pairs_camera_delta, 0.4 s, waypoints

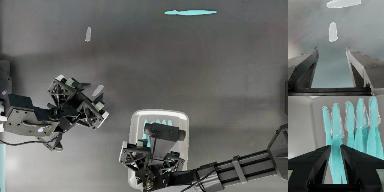R 16 124 823, -4 -35 94, 97 20 11, 9. L -134 -11 829, 28 -30 91, -77 -63 3, 36. Camera 870, -2 -1 -100

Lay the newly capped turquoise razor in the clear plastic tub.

R: position x=+4 y=-4 z=+16 rotation rx=+1.2 ry=+1.3 rz=-0.6 grip=+13 | L: position x=+0 y=+0 z=+0 grip=+1
